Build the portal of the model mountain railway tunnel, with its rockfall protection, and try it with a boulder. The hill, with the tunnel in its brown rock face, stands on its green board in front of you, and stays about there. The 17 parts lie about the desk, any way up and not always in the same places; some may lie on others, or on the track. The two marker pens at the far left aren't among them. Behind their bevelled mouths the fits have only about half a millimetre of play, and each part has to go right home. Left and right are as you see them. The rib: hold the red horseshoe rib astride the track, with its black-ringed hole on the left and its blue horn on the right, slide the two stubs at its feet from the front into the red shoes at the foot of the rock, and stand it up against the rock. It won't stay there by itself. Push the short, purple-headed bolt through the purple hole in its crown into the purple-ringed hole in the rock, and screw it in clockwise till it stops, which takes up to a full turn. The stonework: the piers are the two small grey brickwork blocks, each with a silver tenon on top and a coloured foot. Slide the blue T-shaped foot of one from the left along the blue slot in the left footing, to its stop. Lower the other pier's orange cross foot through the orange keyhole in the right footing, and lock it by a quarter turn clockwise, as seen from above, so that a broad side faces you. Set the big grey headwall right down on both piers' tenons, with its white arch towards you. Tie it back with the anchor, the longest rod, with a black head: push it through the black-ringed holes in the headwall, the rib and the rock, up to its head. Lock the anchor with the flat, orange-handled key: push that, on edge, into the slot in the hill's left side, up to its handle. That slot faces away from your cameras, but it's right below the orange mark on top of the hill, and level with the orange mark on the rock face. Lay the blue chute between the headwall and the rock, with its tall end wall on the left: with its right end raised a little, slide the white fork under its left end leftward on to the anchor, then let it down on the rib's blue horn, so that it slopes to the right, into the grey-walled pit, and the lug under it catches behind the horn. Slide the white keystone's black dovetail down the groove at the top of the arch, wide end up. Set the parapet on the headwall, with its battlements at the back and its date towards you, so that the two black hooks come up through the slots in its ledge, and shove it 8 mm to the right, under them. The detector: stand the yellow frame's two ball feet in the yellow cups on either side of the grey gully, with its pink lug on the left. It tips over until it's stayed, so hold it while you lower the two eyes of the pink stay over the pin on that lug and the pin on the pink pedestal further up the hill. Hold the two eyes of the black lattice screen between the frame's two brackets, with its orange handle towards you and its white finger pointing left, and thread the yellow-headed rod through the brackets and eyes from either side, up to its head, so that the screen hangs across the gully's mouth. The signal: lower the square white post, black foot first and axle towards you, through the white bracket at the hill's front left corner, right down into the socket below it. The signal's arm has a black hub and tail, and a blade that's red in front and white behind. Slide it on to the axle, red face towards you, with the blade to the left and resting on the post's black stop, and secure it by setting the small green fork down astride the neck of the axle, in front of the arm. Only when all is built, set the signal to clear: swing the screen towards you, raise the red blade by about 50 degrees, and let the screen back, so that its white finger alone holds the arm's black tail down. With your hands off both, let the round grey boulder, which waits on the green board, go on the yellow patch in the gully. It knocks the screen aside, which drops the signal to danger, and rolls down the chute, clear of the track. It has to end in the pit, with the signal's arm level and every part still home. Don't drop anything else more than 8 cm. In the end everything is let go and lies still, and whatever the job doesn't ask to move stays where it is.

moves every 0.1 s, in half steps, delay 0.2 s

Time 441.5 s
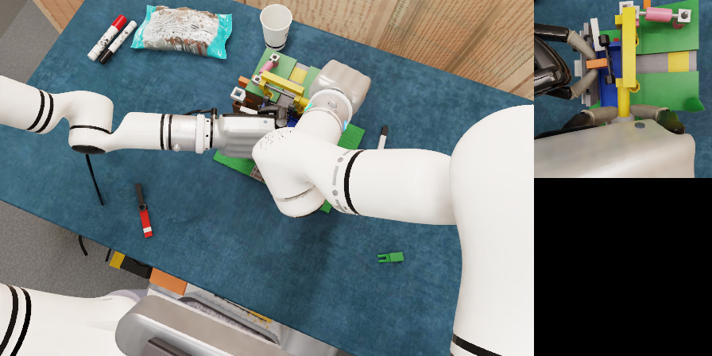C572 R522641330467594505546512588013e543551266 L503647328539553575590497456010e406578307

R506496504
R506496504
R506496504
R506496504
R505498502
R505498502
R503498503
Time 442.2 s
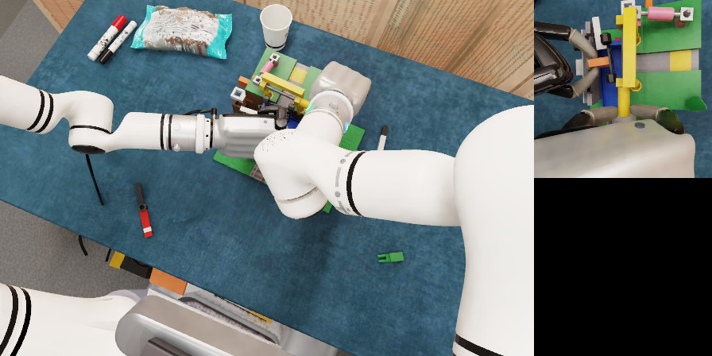C572 R522641330467594505545512588013e543551266 L503647328539553575590497456010e406578307

R503498501
hold
hold
hold
hold
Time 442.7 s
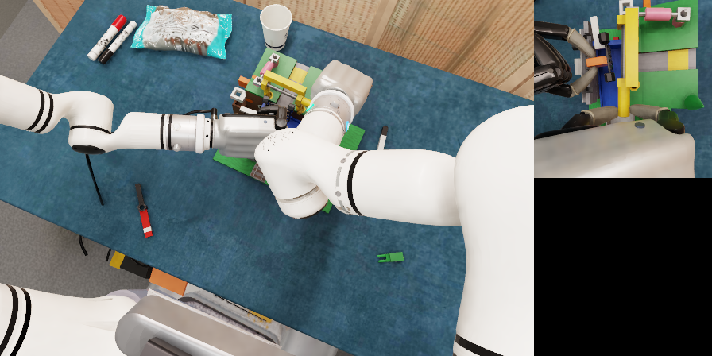C572 R522641330467594505546511588013e543551266 L503647328539553575590497456010e406578307

R502502499500498500492
R506504498500496500492
R504508499
R500508500
R498510501
R500510500
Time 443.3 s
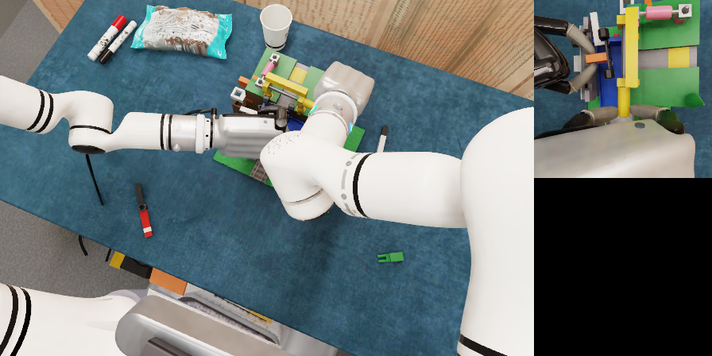C572 R523642330467594504545511589013e544551265 L503647328539553575590497456010e406578307

R500506500
hold
hold
hold
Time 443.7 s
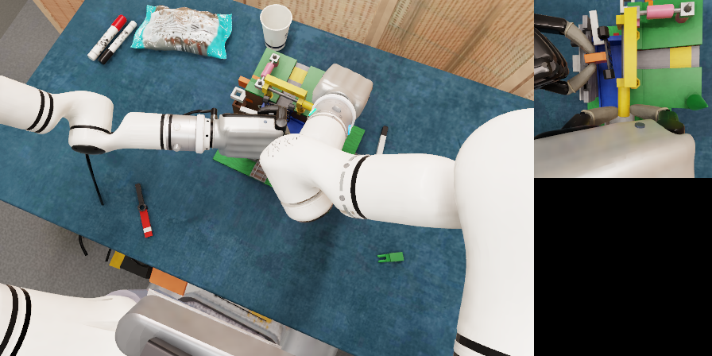C572 R523643330467594505545511589013e544552266 L503647328539553575590497456010e405576307

L499472496
L497446493
L495412493
L492396490503500501495
L490384487508500503495
L485386484511500506495
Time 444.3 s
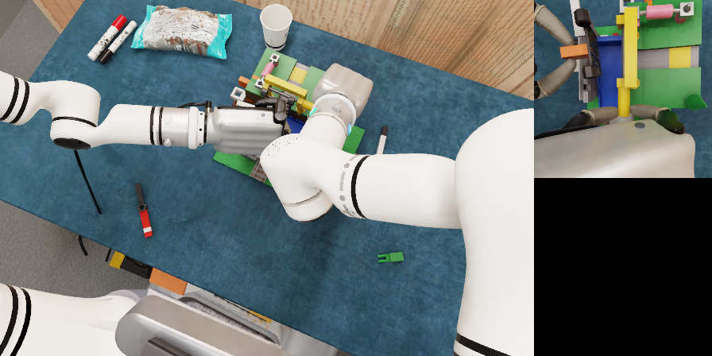C572 R523643330467594505544511589013e544552266 L502632325539554575590497456010e400565306

L475392475516500509495
L468396470522500513495
L465466467525502514495
L466528468527506515495
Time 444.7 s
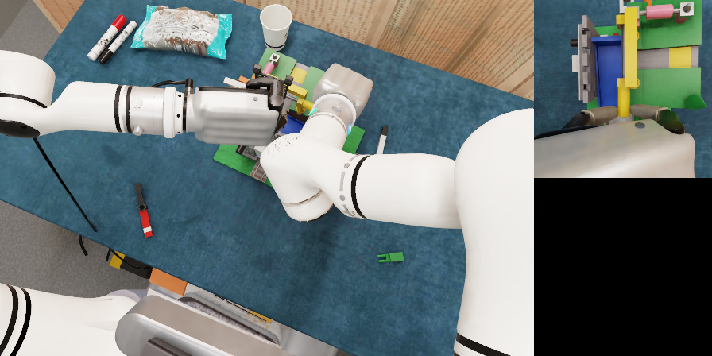C572 R523643330467594505544511589013e544552266 L498609319536547581589507455010e394548301

L469554471516504513495
L482554477509504507495
L488566481509504505495
L488574481509506505495
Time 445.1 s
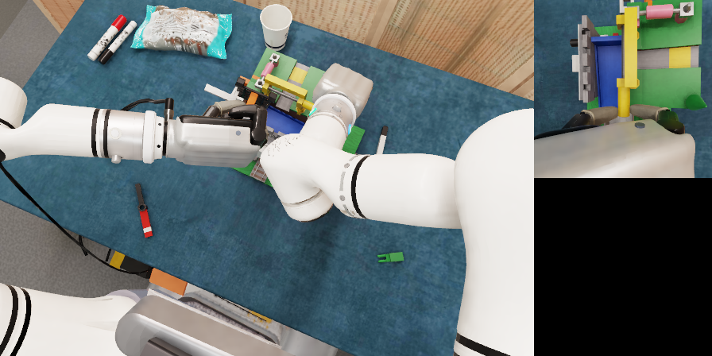C572 R523643330467594505544511589013e544552266 L493616314536535586586522455010e390548299

L494550485503504503495
L497546488505504502495
L497552488508504503495
L493556488506504504495
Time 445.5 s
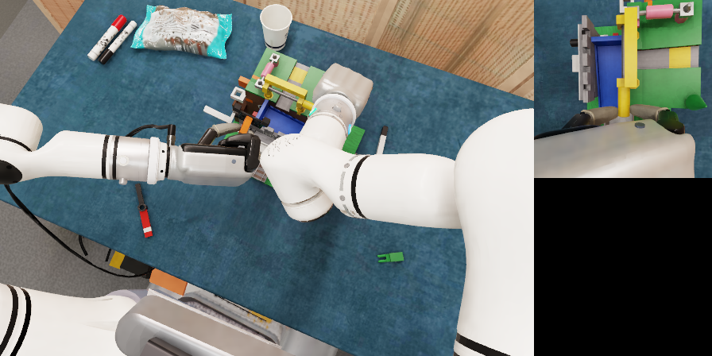C572 R523643330467594505544511589013e544552266 L491628312538530587584528454010e389559300

L496542489503504503495
L499526492
L501520491504504499495e495526493
L500520494504504500495e495524493
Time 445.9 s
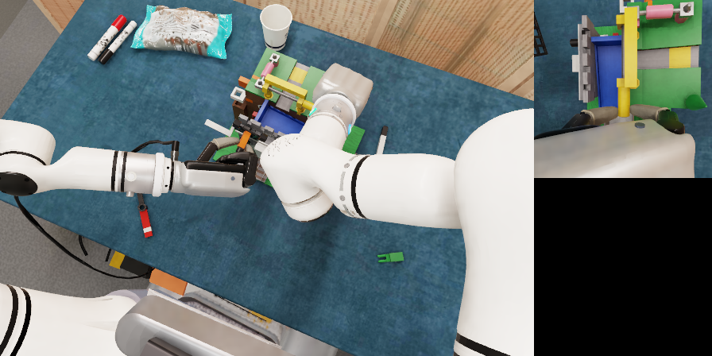C572 R523643330467594505544511589013e544552266 L490637310539529587582532453010e389566300

L500518494504502500495
L502512495504502500495
L500512494
L500514494503502501495
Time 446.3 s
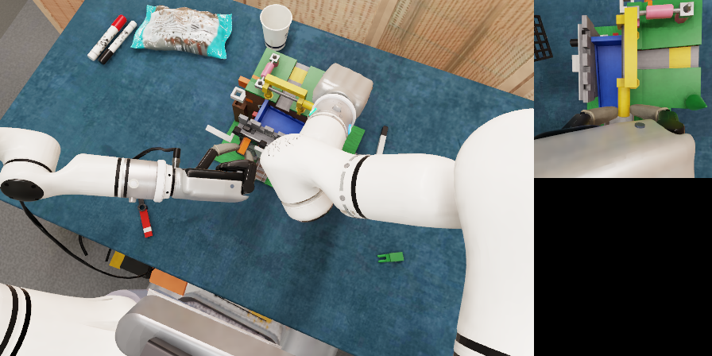C572 R523643330467594505544511589013e544552266 L489641309541526588581534452010e388570299

L500514494
L500512494503504501495
L500506496
hold
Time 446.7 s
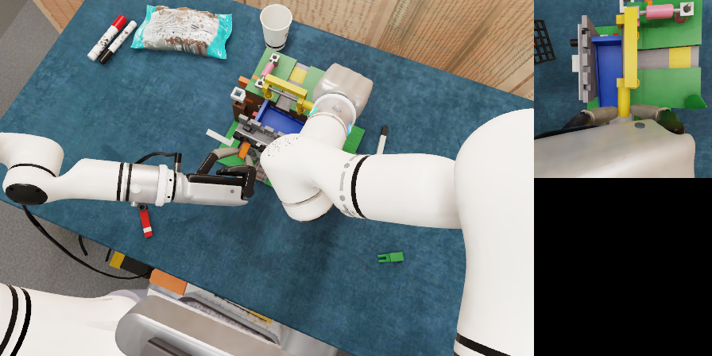C572 R523643330467594505544511589013e544552266 L489644309541525588580536452010e389572299

L504496499
L504498499
hold
hold
hold
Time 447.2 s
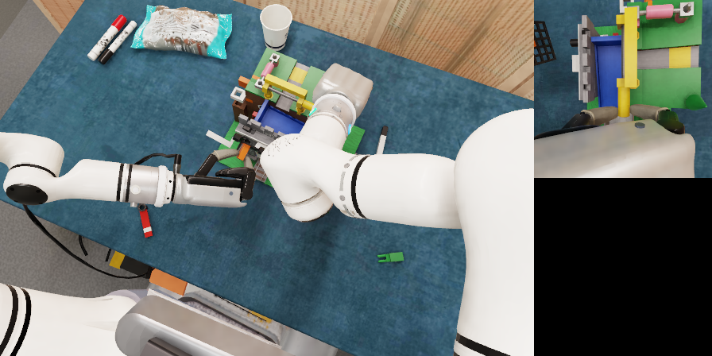C572 R523643330467594505544511589013e544552266 L489644308542524587580536451010e389573299

hold
L517480495494496491495
L535460490490492485495
L556436495480492476495
L565430502470494473495
L553448546471500475495
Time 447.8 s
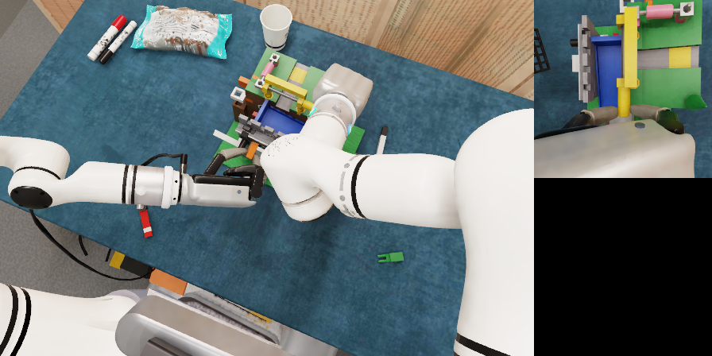C572 R523643330467594505544511589013e544552266 L495637307541528587585524452010e390573300

L523480547481504486495
L513488570488508487495
L508514579476510488495
L502528592484512491495
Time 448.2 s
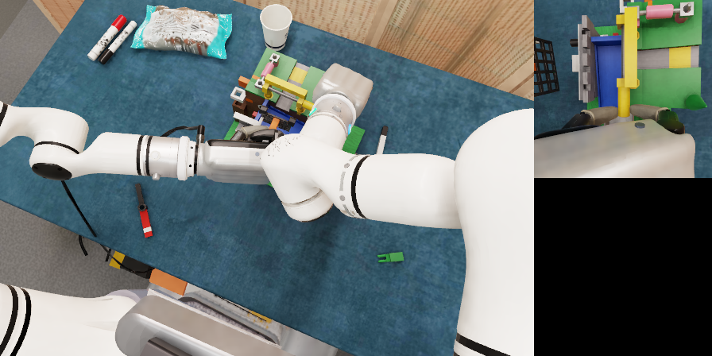C572 R523643330467594505544511589013e544552266 L503632316546541579586501449010e398571305

L502548542490512497495
L505554507499506498495
L504560490
L500560496
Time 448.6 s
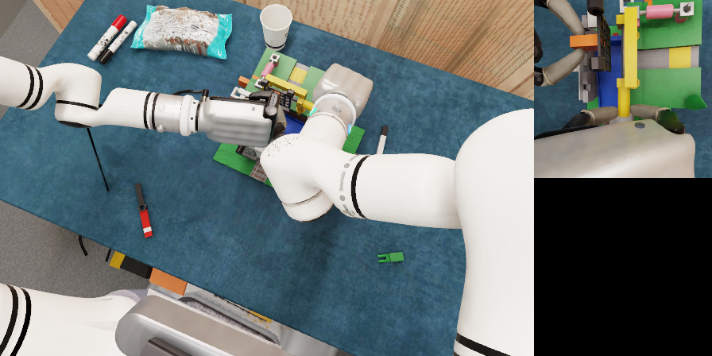C572 R523643330467594505544511589013e544552266 L503640329552545573583494444010e407574308

L499536498
L499512496
hold
hold
